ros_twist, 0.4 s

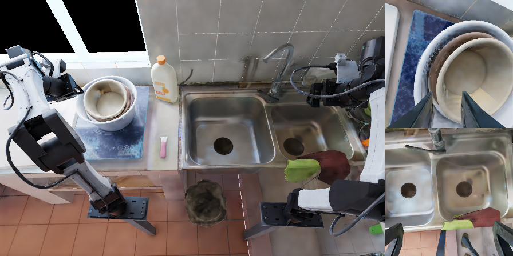R 276 -354 489, 48 0 -88, 1 -100 1, 98. L 351 478 401, 50 -16 -85, 23 -92 31, 32. Camera -157 31 1011, 52 2 -85, 4 -100 -1

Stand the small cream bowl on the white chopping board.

right_twist: {linear: {x: 0.000, y: 0.000, z: 0.000}, angular: {x: 0.00, y: 0.00, z: 0.00}}
right_gripper: {position: 0.098}
left_twist: {linear: {x: -0.006, y: 0.003, z: -0.018}, angular: {x: 0.03, y: -0.01, z: -0.02}}
left_gripper: {position: 0.032}
